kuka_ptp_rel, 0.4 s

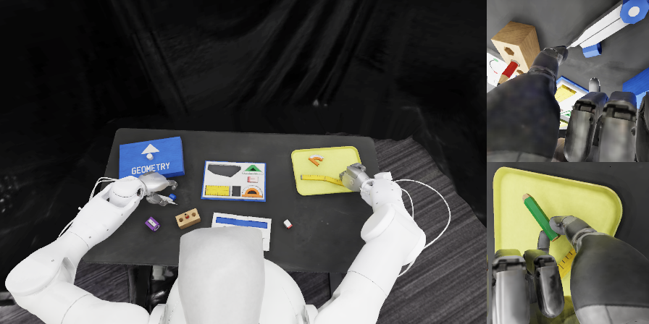R joints 92 -40 -80 47 -141 -48 -24, 548 -491 38, 64 -38 -67, -52 -85 -2, 10, tips -40 -88 193, -40 -103 194, -22 -77 99, -3 -78 93, 16 -85 82. L joints 68 -65 1 87 -112 10 16, 456 266 61, -5 -13 -99, 95 -31 -1, 50, tips -53 64 200, -53 123 199, -28 75 100, -8 77 94, 9 86 86. Camera 78 -28 1154, 43 -1 -90, -1 -100 0

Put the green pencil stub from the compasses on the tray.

R: PTP_REL {A1 -2.14, A2 0.61, A3 0.60, A4 -1.90, A5 0.57, A6 -0.35, A7 -0.25}
R: GRIP(0.0)
L: GRIP(51.8)
